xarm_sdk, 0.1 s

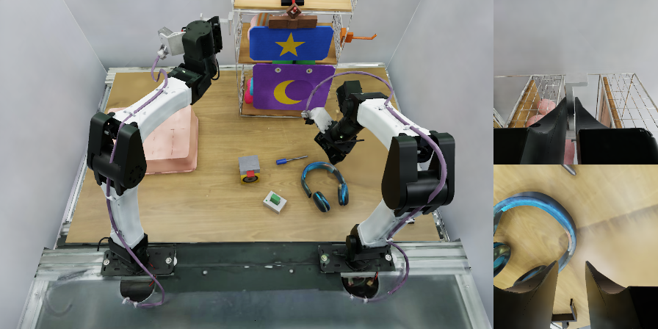R 291 -276 81, 11 22 -97, 80 -60 -4, 31. L 576 77 348, 99 13 -3, 3 -2 100, 7. Camera -167 -19 861, 49 2 -87, -1 -100 -2
right.set_servo_cartesian([290.8, -276.1, 81.5, -177.5, -13.9, 52.3])
right.set_gripper_position(319)
left.set_servo_cartesian([576.3, 77.3, 347.9, 91.5, -1.3, 97.6])
left.set_gripper_position(70)

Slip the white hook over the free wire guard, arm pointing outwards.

right.set_gripper_position(315)
left.set_servo_cartesian([574.4, 74.3, 354.0, 91.0, -0.9, 97.4])
left.set_gripper_position(0)
